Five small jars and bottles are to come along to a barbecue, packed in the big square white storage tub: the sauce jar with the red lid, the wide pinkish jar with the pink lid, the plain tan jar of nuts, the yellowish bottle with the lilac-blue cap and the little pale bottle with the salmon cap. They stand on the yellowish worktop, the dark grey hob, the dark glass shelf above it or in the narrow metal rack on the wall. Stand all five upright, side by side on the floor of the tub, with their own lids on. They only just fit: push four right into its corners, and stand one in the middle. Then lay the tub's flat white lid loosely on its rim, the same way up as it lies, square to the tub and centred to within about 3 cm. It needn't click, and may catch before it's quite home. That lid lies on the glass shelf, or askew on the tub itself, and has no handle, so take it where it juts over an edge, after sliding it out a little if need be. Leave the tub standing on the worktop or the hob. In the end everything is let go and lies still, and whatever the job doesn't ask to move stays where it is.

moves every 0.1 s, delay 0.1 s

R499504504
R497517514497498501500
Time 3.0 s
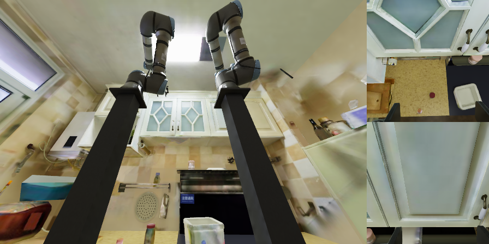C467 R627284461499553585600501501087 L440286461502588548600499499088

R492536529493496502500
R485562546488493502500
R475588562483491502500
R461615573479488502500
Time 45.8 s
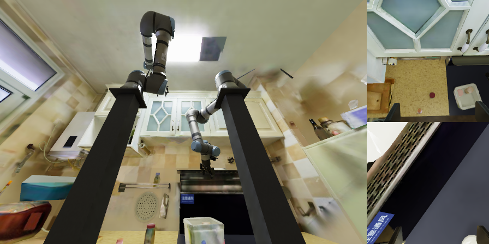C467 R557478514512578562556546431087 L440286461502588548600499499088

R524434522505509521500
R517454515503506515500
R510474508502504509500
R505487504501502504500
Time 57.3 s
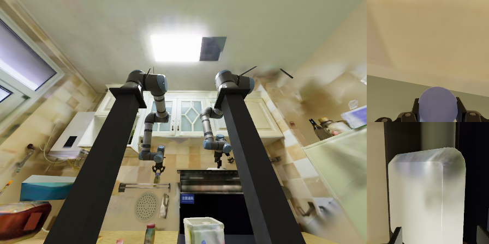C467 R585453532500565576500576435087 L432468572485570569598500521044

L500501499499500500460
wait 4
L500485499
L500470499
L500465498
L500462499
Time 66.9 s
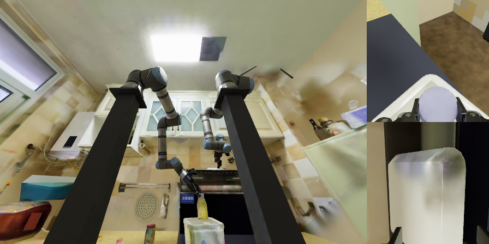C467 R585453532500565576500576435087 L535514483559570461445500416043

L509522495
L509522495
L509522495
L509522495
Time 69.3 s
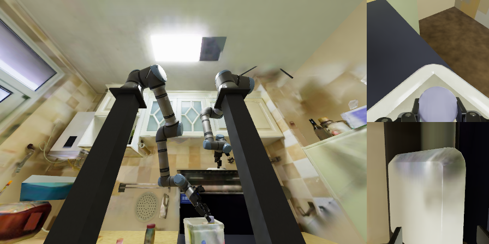C467 R585453532500565576500576435087 L547544476559571461445500416043

L505515496
L505513497
L505512497
L504509498
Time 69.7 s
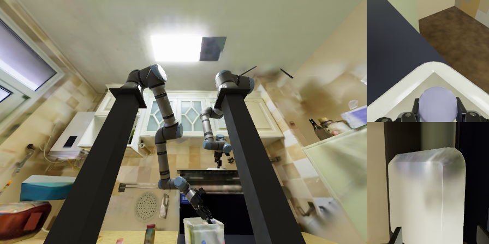C467 R585453532500565576500576435087 L549548475559571461445500416043

L502506498
L501503499500501501514
L500502499500501501507
L500501499500501501507
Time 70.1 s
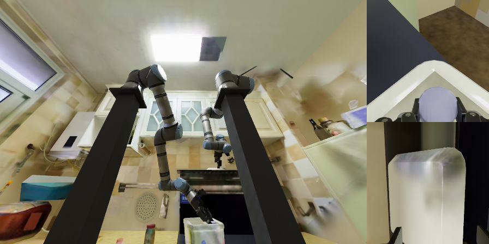C467 R585453532500565576500576435087 L549550474559571461445500417043

L500501500500500500507
L500501500500500500505
hold
hold
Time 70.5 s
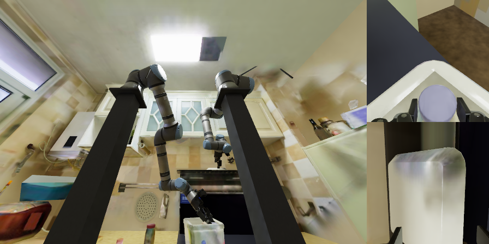C467 R585453532500565576500576435087 L549550474559571461445500417050

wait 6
L499496501
L498492501
L497487502
L498483506
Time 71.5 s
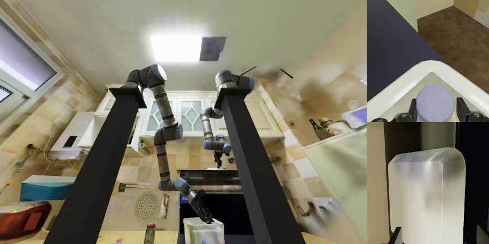C467 R585453532500565576500576435087 L549550473559571460445500417050

L498476505
L499470504
L500464504
L500460503
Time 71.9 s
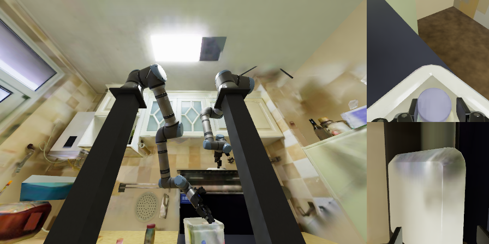C467 R585453532500565576500576435087 L548545474559571460445499417050

L501445503500500500539
L501432503500500500539
L501442502500500500539
L501456502501500500539
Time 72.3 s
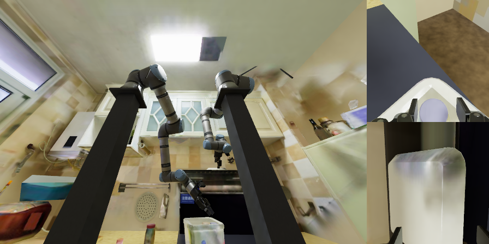C467 R585453532500565576500576435087 L548534474559571460445499417056

L501473502501500500525
L501485502501500500509
L501492502
L501495502
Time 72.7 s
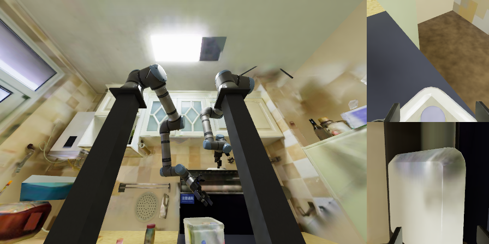C467 R585453532500565576500576435087 L548526474559571460445499417088

L501497502
L501498502
L501499502
hold
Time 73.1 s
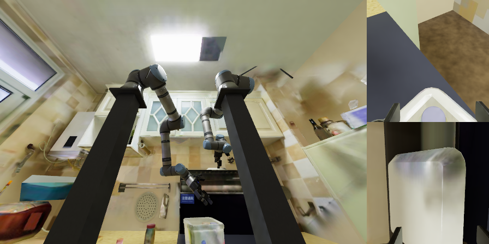C467 R585453532500565576500576435087 L548525474559571461445500417088

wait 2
L496501504501501500500
L483506510503502501500
L462513520507505503500
L436520531511508505500
L410527540514511508500
L386532545516515510500
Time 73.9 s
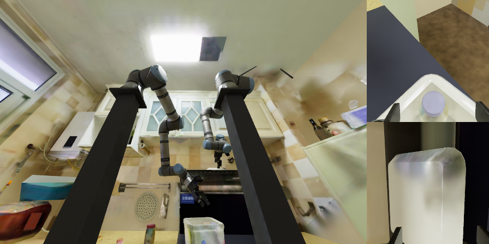C467 R585453532500565576500576435087 L541528479556574463442503419088

L405525535512513508500
L391526534512515509500
L378526530511518510500
L400520522508515508500
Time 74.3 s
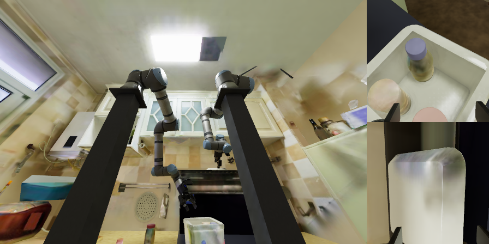C467 R585453532500565576500576435087 L516535488546582466432507427088

L385520519508518509500
L377519514506520509500
L366518509505522510500
L393513505503518508500
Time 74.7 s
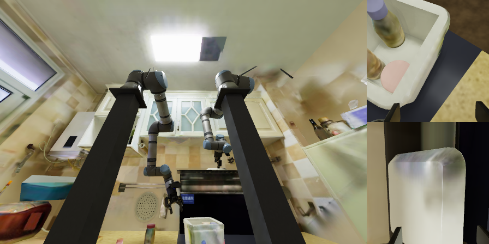C467 R585453532500565576500576435087 L488540494534588466422507438088

L395511500502518507500
L404508496500517506500
L413506494499515505500
L430504493499512504500
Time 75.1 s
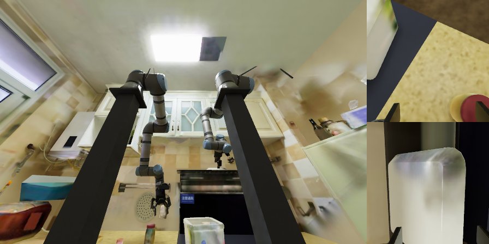C467 R585453532500565576500576435087 L462543495523590464413503451088

L453502495499508502500
L472501496499505501500
L485500497
L493500498
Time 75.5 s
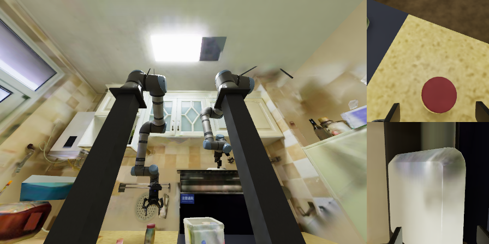C467 R585453532500565576500576435087 L449543493518591462409500458088

L496500499
hold
hold
hold
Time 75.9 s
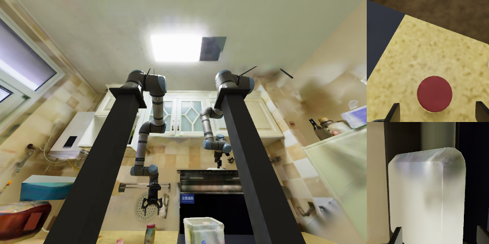C467 R585453532500565576500576435087 L447543493517591461409500459088

hold
L501506498
L502512496
L503518495
L503517493
L504518492
L505520492
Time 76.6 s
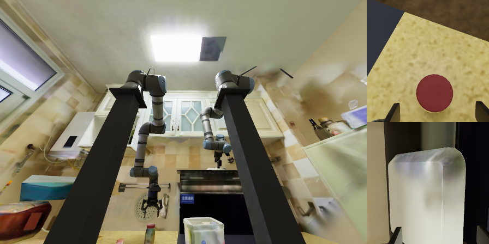C467 R585453532500565576500576435087 L447546493517591461409500459088

L505522491
L505518492
L505518491500500500488
L505517491500500500488
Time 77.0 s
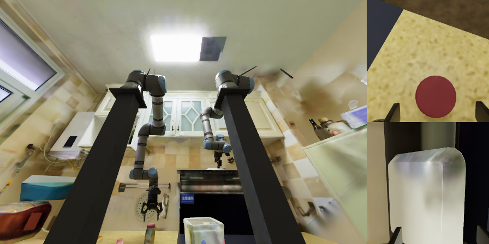C467 R585453532500565576500576435087 L448550492517591461409500459088

L505518490500500500488
L505519490
L504516491
L503512493
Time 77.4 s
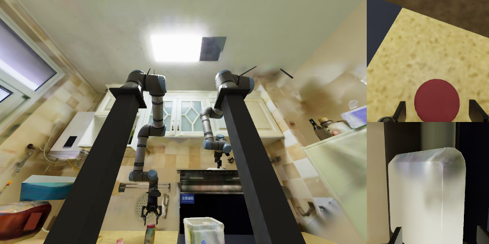C467 R585453532500565576500576435087 L449554490517591462409500459076

L502507495500500500460
L502505496500500500460
L502503497500500500460
L502502497
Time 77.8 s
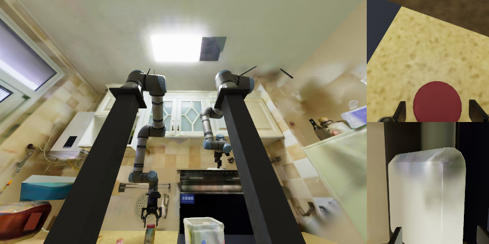C467 R585453532500565576500576435087 L449556490517591462409500459070

L502502497500500500460
L501501497499500500460
L501501497499500500460
L501501497499500500460
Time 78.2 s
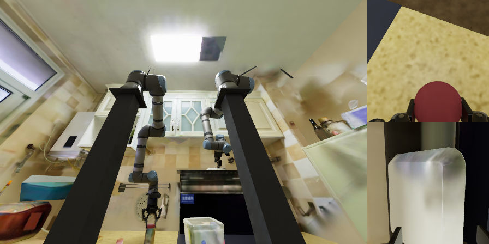C467 R585453532500565576500576435087 L449556490517591462409500459054

L501501497
L501501497
L501501497
L501501497
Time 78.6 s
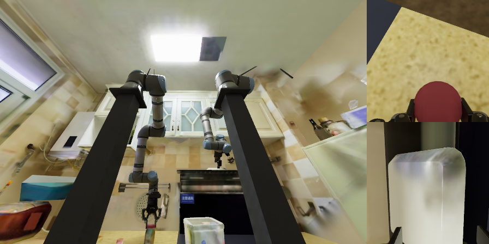C467 R585453532500565576500576435087 L449556489517591461409500459054

L501492498
L501483498
L501477499
L500473503
L500472503
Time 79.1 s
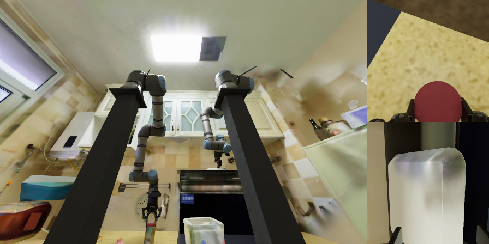C467 R585453532500565576500576435087 L450553488517590460409499459054

L500473503
L500457503
L500442503
L500427503
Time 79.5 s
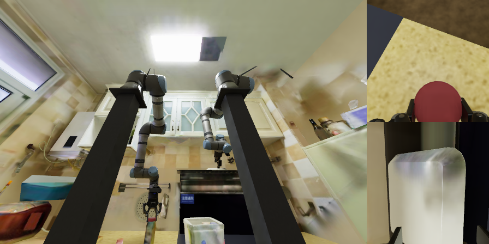C467 R585453532500565576500576435087 L450546488517590460409499459054

L500417503
L500412503
L500410503
L500409502
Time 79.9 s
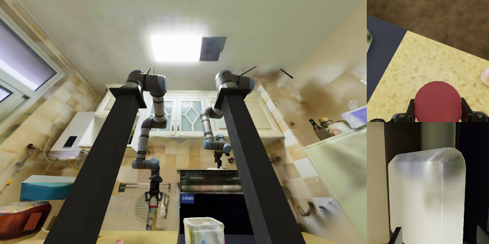C467 R585453532500565576500576435087 L450528488517590460409499459054

L500408502
L500430502
L500430502
L500428501
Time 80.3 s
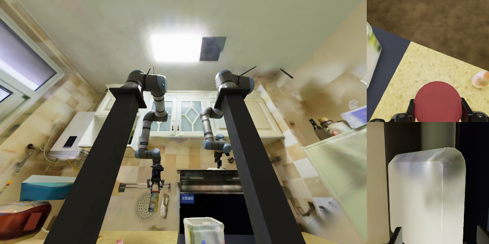C467 R585453532500565576500576435087 L450507489517590461409499459054

L500443501
L500459501
L500475501
L500487501
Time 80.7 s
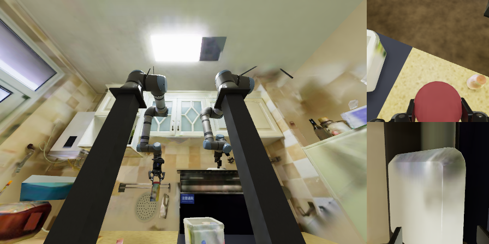C467 R585453532500565576500576435087 L450494488517590461409499459054

L500493502
L500496502
L500497502
L500498502
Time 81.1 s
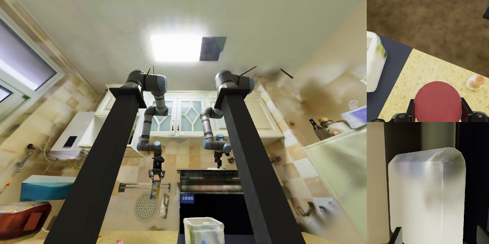C467 R585453532500565576500576435087 L450492488517590461409500459054

L500498502
L500498502
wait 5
L505503501500502500490
L520509506500509500490
L544518512501518500490
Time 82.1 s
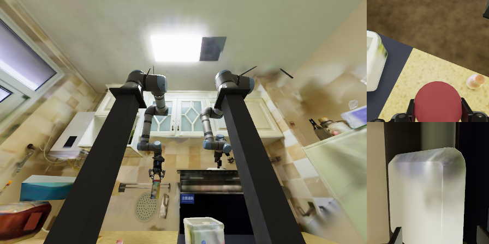C467 R585453532500565576500576435087 L450491489517591461408500460054

L572529515501529500490
L601537514500539500490
L627542509500547500490
L605534504500538500490
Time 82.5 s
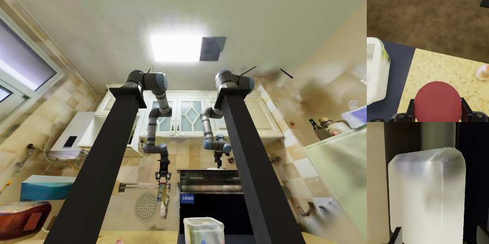C467 R585453532500565576500576435087 L465497493508591459402500480054

L617534493500542500490
L625534481500544500490
L600527481500535500490
L607526472499537500490
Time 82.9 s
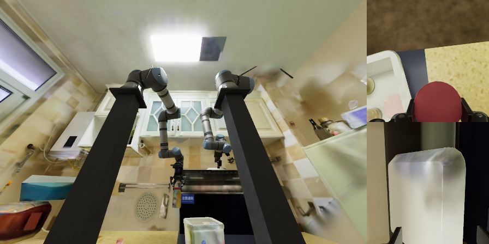C467 R585453532500565576500576435087 L494505493494591459401500515054

L603524464499536501490
L598521461499534501490
L580517464499528501490
L554512473499519500490
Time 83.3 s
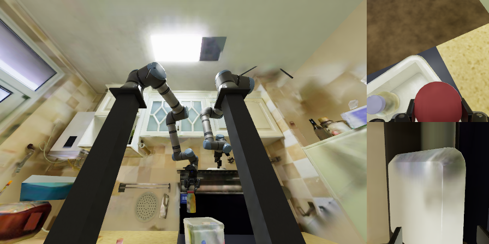C467 R585453532500565576500576435087 L519510487482591462410500544054

L531509482499512500490
L515506489500506500490
L506504494500503500490
L502503496
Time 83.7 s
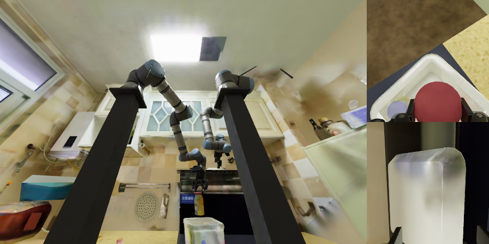C467 R585453532500565576500576435087 L529512482477591465416500555054

L500503498
L500503498
L499503498
L499503498
L499503499
L499503499
L499503499
L499503499
L498503498
L498502498
L498502498
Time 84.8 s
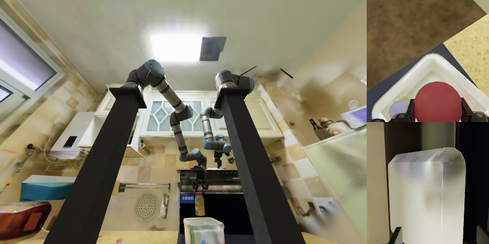C467 R585453532500565576500576435087 L530512481477591465417500555054

L499501499
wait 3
L499507498
L498513497
L497518496
L498518497
L497519496
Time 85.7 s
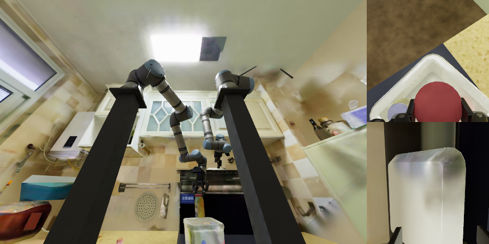C467 R585453532500565576500576435087 L529515480477591465417500555054

L497520496
L497522496
L497519496
L497520496
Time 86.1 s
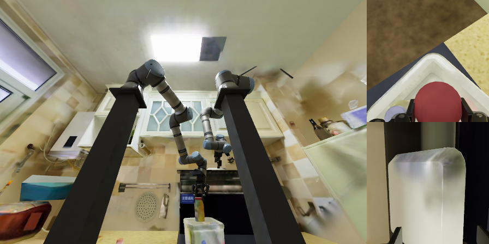C467 R585453532500565576500576435087 L529520479477591465417500555054

L497521496
L497522496
L498520497
L498520496
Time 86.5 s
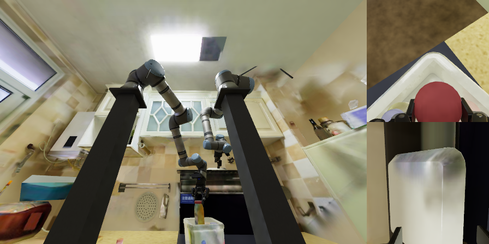C467 R585453532500565576500576435087 L528525478477591465417500555054

L497521496
L497522496
L497520496
L497520496
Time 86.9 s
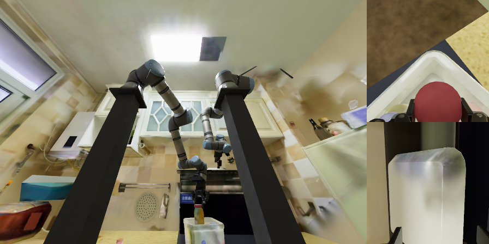C467 R585453532500565576500576435087 L527530477477591465417500555054

L497520495
L497518496
L497519495
L496520495
